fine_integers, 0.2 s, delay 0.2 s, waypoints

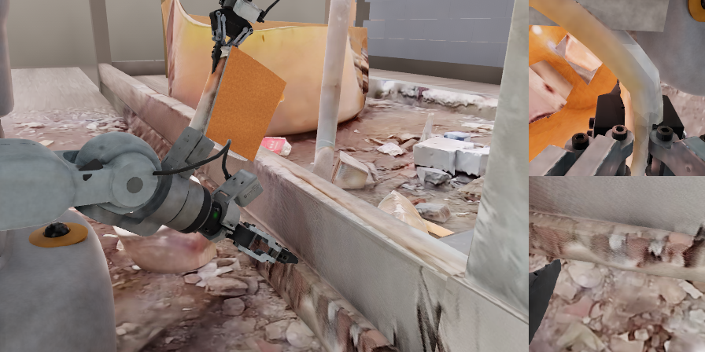R 422 -214 274, 80 13 -59, 16 -99 0, 92. L 442 107 523, -40 -12 -91, -92 0 40, 10. Camera 128 -768 611, 41 85 -32, 90 -44 1
42179,-21443,27424,-27310,-2291,-13844,9220,44223,10660,52276,19679,-19233,-2927,974

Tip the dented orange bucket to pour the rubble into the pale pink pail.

42179,-21443,27424,-27310,-2291,-13844,9220,43863,10835,52076,19899,-18546,-3048,0
